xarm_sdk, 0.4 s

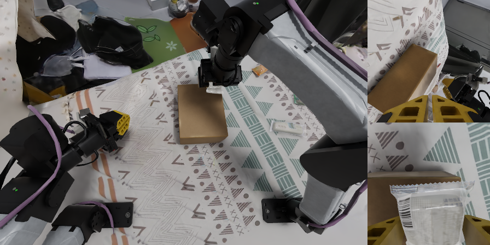R 389 -55 140, 16 1 -99, 5 -100 0, 52. L 276 207 151, 69 -56 -45, 55 1 84, 3. Camera 138 48 551, 29 -1 -96, -2 -100 1
right.set_servo_cartesian([389.4, -55.0, 139.5, 179.9, -9.1, 2.8])
right.set_gripper_position(470)
left.set_servo_cartesian([275.5, 207.5, 151.2, 118.3, 18.4, 60.6])
left.set_gripper_position(31)

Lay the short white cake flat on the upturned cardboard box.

right.set_servo_cartesian([390.7, -56.3, 137.5, 179.3, -8.3, 2.5])
right.set_gripper_position(449)
left.set_servo_cartesian([275.5, 207.5, 151.2, 118.2, 18.3, 60.6])
left.set_gripper_position(32)
